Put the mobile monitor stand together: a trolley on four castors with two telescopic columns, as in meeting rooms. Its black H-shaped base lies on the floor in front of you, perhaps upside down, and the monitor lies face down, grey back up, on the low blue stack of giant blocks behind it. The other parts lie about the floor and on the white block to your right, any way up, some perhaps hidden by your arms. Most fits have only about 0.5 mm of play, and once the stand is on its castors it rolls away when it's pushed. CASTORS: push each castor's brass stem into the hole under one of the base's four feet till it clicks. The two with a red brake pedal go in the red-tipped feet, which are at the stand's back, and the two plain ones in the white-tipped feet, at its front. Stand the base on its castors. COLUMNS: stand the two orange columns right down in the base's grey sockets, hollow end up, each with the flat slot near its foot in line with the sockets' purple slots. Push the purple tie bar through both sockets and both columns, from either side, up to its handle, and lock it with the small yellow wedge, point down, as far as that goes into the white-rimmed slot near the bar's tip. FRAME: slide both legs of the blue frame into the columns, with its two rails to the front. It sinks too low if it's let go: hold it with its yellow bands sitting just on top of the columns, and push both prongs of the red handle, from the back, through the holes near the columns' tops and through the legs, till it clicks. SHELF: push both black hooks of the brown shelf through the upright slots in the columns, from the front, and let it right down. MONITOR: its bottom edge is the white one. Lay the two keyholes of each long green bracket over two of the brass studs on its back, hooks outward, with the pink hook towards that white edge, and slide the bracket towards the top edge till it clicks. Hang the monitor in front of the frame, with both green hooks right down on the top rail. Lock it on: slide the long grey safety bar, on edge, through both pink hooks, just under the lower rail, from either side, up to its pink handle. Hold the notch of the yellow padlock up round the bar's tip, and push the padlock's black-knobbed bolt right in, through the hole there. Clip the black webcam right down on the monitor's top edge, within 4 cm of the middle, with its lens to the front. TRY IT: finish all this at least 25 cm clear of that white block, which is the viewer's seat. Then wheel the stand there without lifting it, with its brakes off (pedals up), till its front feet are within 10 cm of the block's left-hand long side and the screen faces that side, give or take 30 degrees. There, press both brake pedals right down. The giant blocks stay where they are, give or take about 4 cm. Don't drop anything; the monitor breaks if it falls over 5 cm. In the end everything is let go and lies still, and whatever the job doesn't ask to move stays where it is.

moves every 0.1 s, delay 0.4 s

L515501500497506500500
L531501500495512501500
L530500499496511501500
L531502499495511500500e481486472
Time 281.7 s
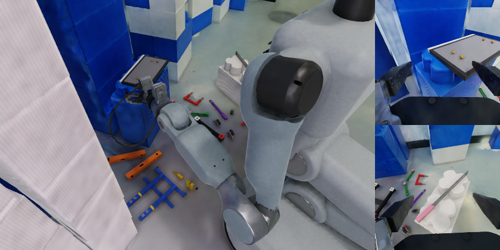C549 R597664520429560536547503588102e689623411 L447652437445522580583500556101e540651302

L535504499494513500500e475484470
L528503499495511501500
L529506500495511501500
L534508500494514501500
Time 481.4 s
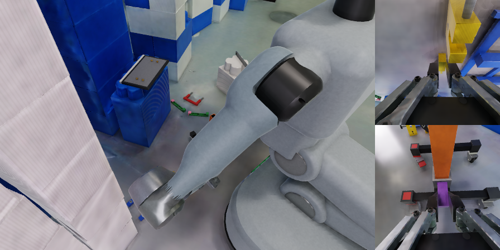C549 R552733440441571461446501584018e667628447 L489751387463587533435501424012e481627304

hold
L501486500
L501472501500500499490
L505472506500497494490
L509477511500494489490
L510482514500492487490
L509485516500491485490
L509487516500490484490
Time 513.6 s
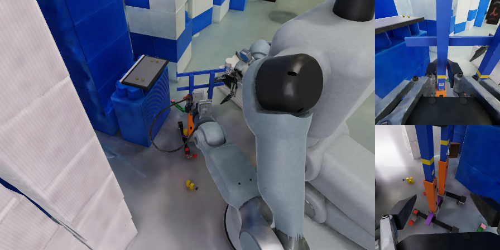C549 R528686450429551451442497581094e662627452 L503667438481526595598501520016e546639281

L500507500
L500507500
L500507500
L500507500
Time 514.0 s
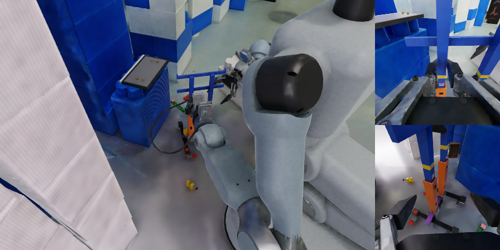C549 R528686450429551451442497581094e662627452 L503669438481526595598501519016e545639280

L501507500
L501508500
L501508501
L500507501
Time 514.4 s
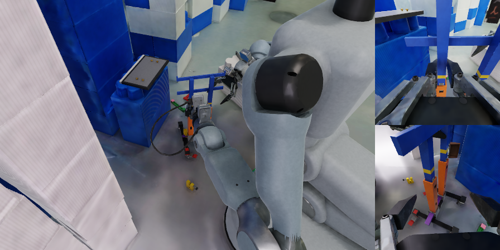C549 R528686450429551451442497581094e662627452 L503672438481526595598501519016e545639281

L500507501e495500500
L500507501e495500500
L500507500
L500504500
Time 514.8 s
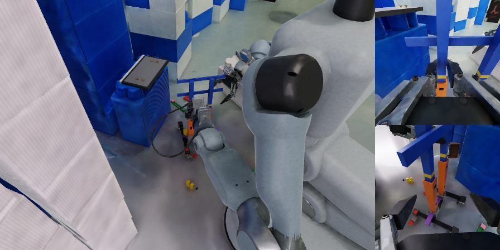C549 R528686450429551451442497581094e662627452 L503675438481526595598501519016e545640281

hold
hold
hold
R496510511500507499500
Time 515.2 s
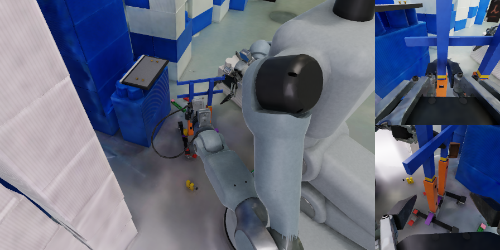C549 R528686450429551451442497581094e662627452 L503677438481526595598501519016e544640281

R493520523499514498500
R496521520499512497500
R496521520499512497500
R493523525499514497500
R496521520499512497500
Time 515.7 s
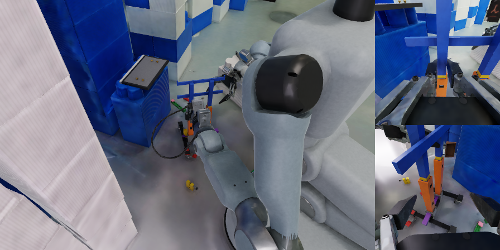C549 R526690455425552458450497587094e662629451 L503677438481526595598501519016e544640281

R495520520499513497500
R494523524499515497500
R496520519499512497500
R496520521499512497460
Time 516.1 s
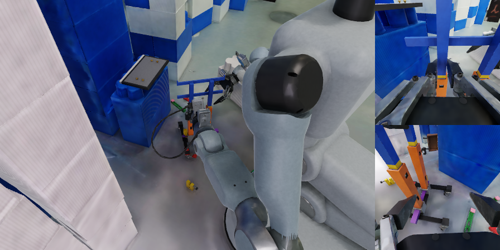C549 R523698463421555471466500594094e661632448 L503677438481526595598501519016e544640281

R493522525499514497460
R495521520498512498460
R495521520498513498479
R495523526499515497491
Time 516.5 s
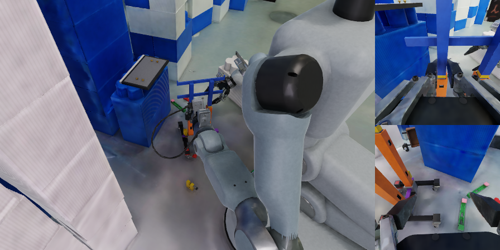C549 R521706473420558486484502599084e658636444 L503677438481526595598501519016e544640281

R495520519499512497500
R496520521499512497500e483514486
R494521526499515497500e479515485
R495519522499513498500
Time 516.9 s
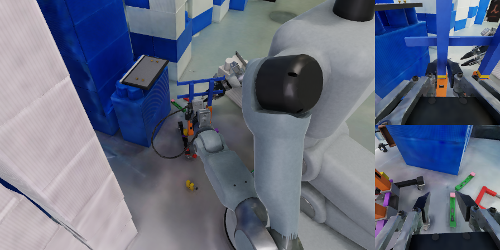C549 R518715482420560501504504600045e653641440 L503677438481526595598501519016e544640281

R495520521499512498500
R494522527499515497500
R494519521499512497500
R494518522499512498500
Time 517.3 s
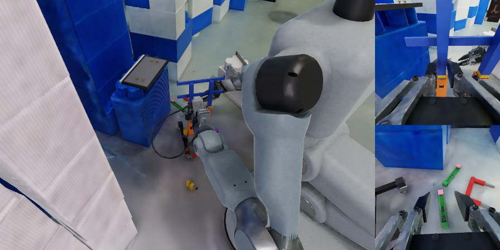C549 R516723490424564514522505597045e646646435 L503677438481526595598501519016e544640281

R495519525499513497500
R495519521498512497500
R497510513499507499500
R498508511500506499500
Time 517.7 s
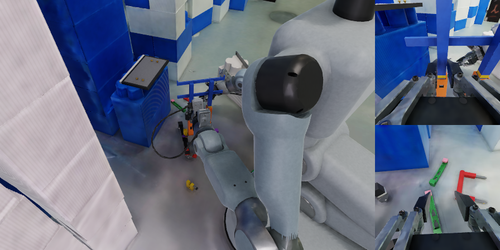C549 R513731500431567527540504591045e637650432 L503677438481526595598501519016e544640281

R498510512500507499500
R496509511499506499500
R499507510500505499500e491498507
R499505509500504499500e495497508
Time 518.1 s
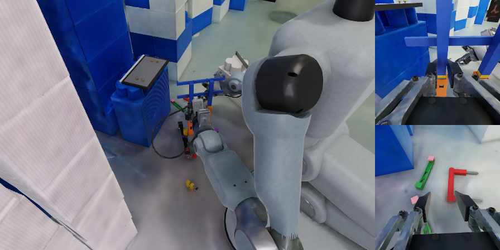C549 R512737506437569535552504586045e629652431 L503677438481526595598501519016e544640281

R499506507500503499500
R499505508500503499500
R498504506500503499500
R499504507500503500500
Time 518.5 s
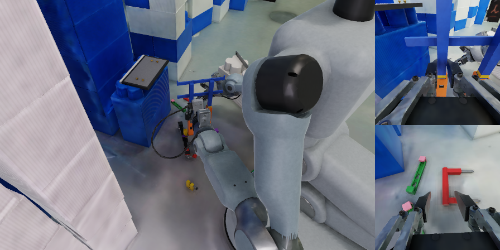C549 R511740509440570539558505581045e624652431 L503677438481526595598501519016e544640281

R499503504
R501501502e501498506
Re503498506
R501499503
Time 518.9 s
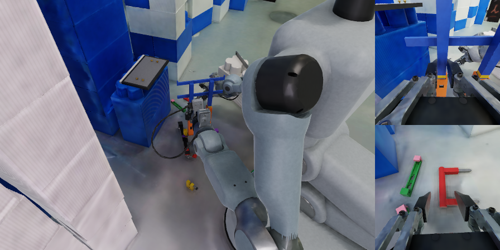C549 R510742512442570541561504579045e622652432 L503677438481526595598501519016e544640281

R500498502
R500499502
R501499502
R501499502
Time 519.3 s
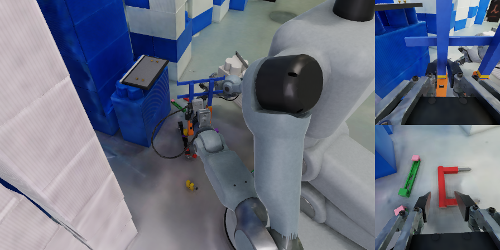C549 R510743512442571541562505579045e622651433 L503677438481526595598501519016e544640281

R501499502
R501499502
R501499502
hold
R495506504
R491512506
R492512503
R494511502
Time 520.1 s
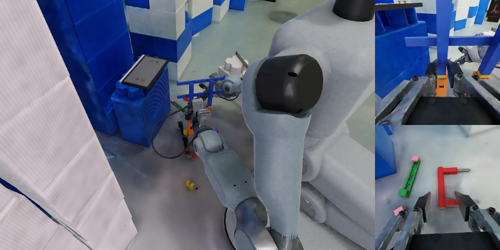C549 R510742512442570541562504579045e621651434 L503677438481526595598501519016e544640281

R494509503
R493508502
R496505501e495496509
R497506501e496496509
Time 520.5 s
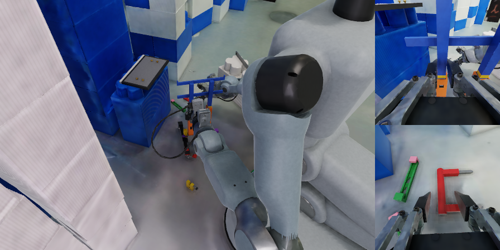C549 R508746514442570542562504578045e616650436 L503677438481526595598501519016e544640281

R498506503
R496506503
R494506501
R496504500
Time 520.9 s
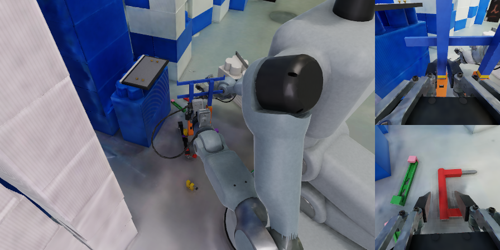C549 R505748515442570541562504579045e612649438 L503677438481526595598501519016e544640281

R499503499500500500460
R499502498500500500460
R499501498500500500467
R499501498500500500485e501498504
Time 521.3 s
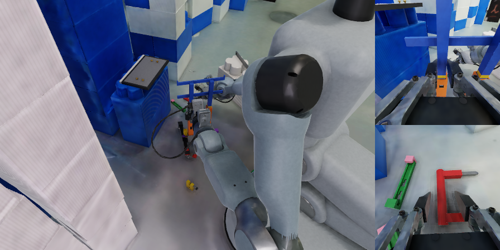C549 R504750517442570542562504578045e610648439 L503677438481526595598501519016e544640281

R499501498500500500485e501498504
R500501499500499499485
hold
hold
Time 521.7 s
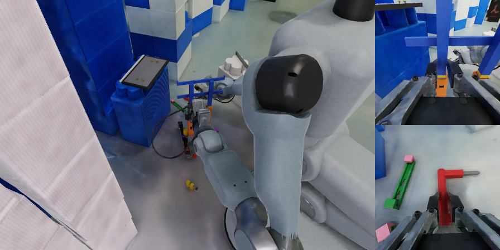C549 R504750517442570542563505578016e609648440 L503677438481526595598501519016e544640281

hold
hold
R501485498500500501490
R502469497499499502490
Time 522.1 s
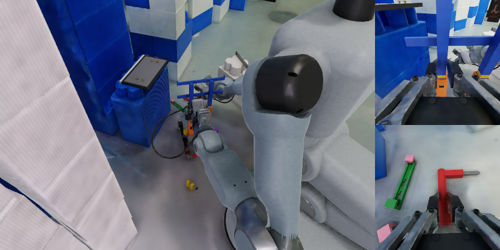C549 R504750516442570542562504578016e611647441 L503677438481526595598501519016e544640281

R501457490496498508490
R501454483493498512490
R505457474491497514490
R506456469490497516490
R509457464491496515490
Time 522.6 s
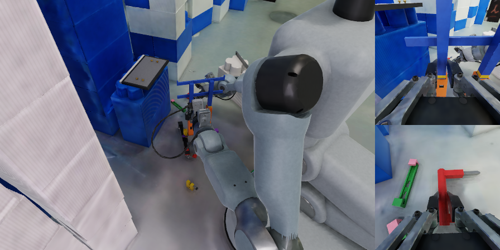C549 R505741515439569539561509579016e619648440 L503677438481526595598501519016e544640281

R511458460493494514490
R513468463497493510490
R514477469500494506490
R514480470500494504490
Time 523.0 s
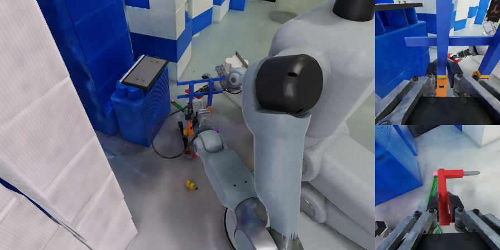C549 R507724503424560526553532578016e636648436 L503677438481526595598501519016e544640281

R508486480500496503490
R511489480502495502490
R515488474503493501490
R520490469503491500490
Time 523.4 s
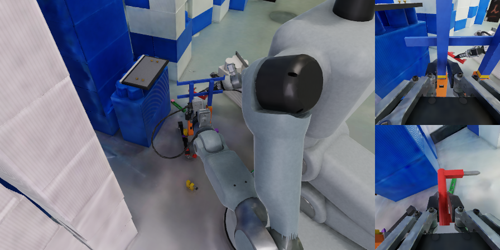C549 R513713489417552517542540582016e650646432 L503677438481526595598501519016e544640281

R512492478502494500490
R514494479503494499490
R518493474505492499490
R522494469505490498490
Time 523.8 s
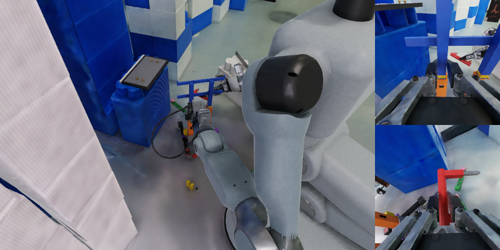C549 R519709480414551511533538586016e659642430 L503677438481526595598501519016e544640281

R514496477503493499490
R514495478504493499490e515490496
R519496474505491497490e519486497
R523495470505490497490
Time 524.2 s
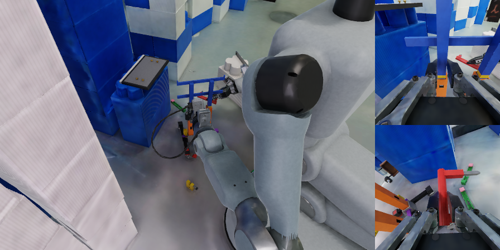C549 R526707470415552505525532591016e667637430 L503677438481526595598501519016e544640281

R514495480504494498490
R514497478504493498490
R519497473505491497490
R523497469505490496490
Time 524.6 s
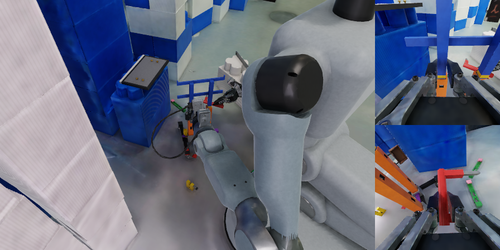C549 R533706461417555498515525596016e674632431 L503677438481526595598501519016e544640281

R514497478503493498490
R513497478504493498490
R518497473505491496490
R521496466505489495490
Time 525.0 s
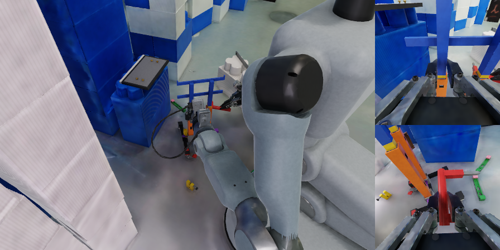C549 R541705451420560493505519598016e680625432 L503677438481526595598501519016e544640281

R513496477503493497490
R510496475503493498490e507492499
R511496470505491497490
R513494463505490496490
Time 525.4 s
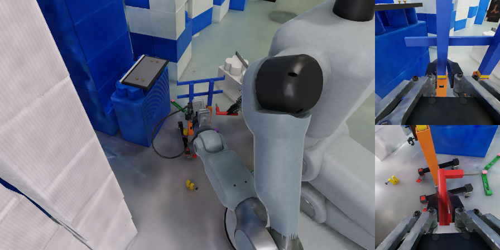C549 R548705442425565487494512599016e685618434 L503677438481526595598501519016e544640281

R507494476503494497490
R498492474502495498490
R492491470503494498490
R487487464502493499490
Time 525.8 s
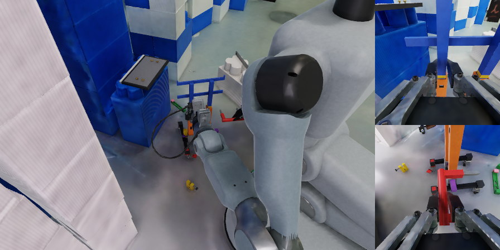C549 R553704431430569483483506598016e687614435 L503677438481526595598501519016e544640281

R478487471502496500490
R470486477
R465485479501500502490
R477490488
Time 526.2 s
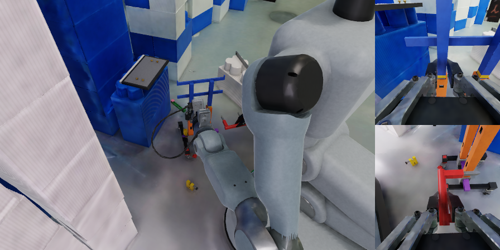C549 R552702420435573480475504597016e686616435 L503677438481526595598501519016e544640281

R476491491500501502490
R470492493501503502490
R461488490501503503490
R475492493e476508526
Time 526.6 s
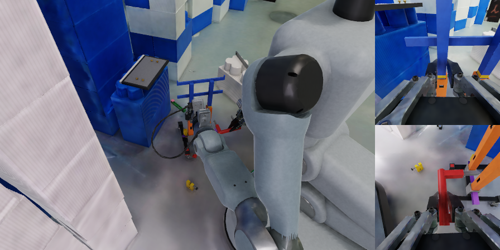C549 R542698412435573481474503597016e679626432 L503677438481526595598501519016e544640281

R477494497501501501490e472497546
R477496500501501501490
R476495499502501502490
R480495499e475500523
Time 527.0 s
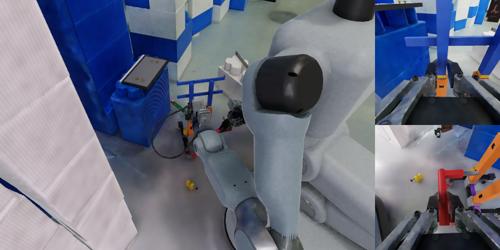C549 R531695409433572484479502598016e671633434 L503677438481526595598501519016e544640281

R485495497e480499519
R488496503
R492498505
R494499507500501501490
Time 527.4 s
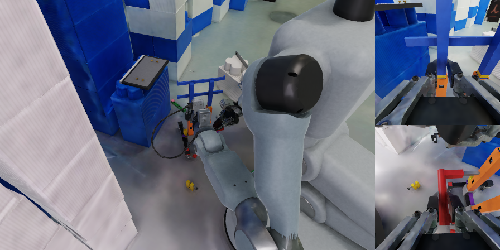C549 R523694409432572486481501598016e661632446 L503677438481526595598501519016e544640281

R494498507e491493515
R493497507e489490519
R494498509
R496499505
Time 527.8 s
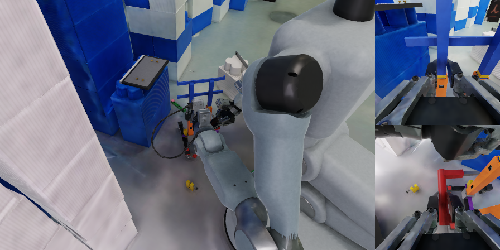C549 R520693411432572487481500598016e657631452 L503677438481526595598501519016e544640281

R498499502
Re496496507
Re496496507
R498499501
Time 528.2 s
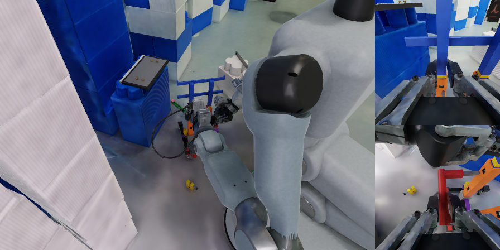C549 R518693413431571487482500598016e654629456 L503677438481526595598501519016e544640281

hold
hold
R498498500
R498498500
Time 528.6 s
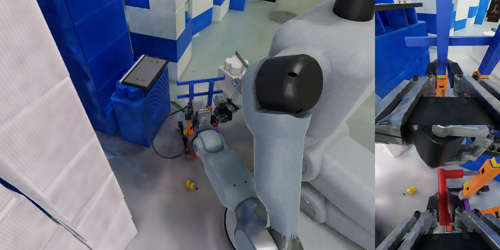C549 R518693413431571487481500598016e653628457 L503677438481526595598501519016e544640281

R499498500
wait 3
R498499501
R498499503
R498499503
R499500503e493490513
R500501503e492488516
R500502505
R501502503
R501502503
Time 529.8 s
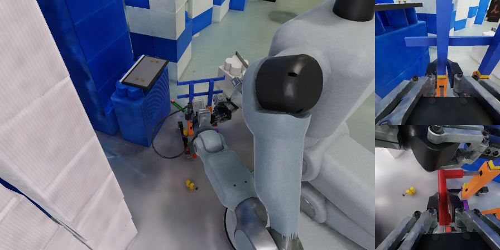C549 R517692414431571486482501598016e653628459 L503677438481526595598501519016e544640281

R500501505e494488513
R499501508e492486516
R500501508
R499501509
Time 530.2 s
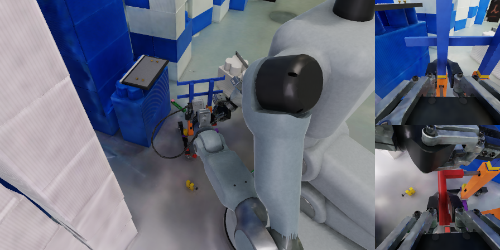C549 R517692415431571487481500598016e651624463 L503677438481526595598501519016e544640281

R498500509
R498500510e494488512
R498500512e493486513
R498501514
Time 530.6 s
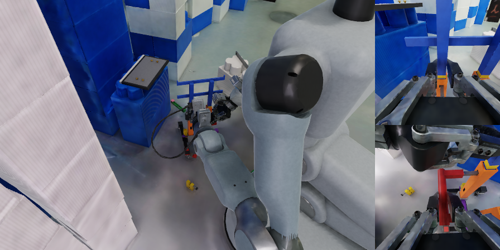C549 R517692416431571486481501598016e649621466 L503677438481526595598501519016e543640281

R497501514
R497501516
R497501518e496489509
R497501519502502500490e495487511
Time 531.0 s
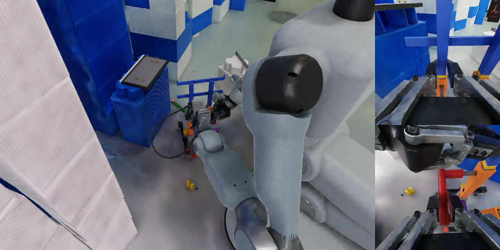C549 R516692417431571485480502598016e647618469 L503677438481526595598501520016e543640281

R497502519503502500490
R497502520504502501490
R497502521504503501490
R497502521503503500490e496490507
